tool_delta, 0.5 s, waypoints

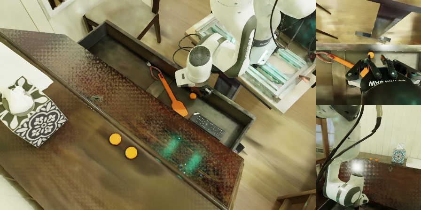R 183 960 537, 13 98 17, 79 0 -61, 43. Camera 885, 0 90 44, 100 0 0

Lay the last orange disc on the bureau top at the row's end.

R491487516501500500501
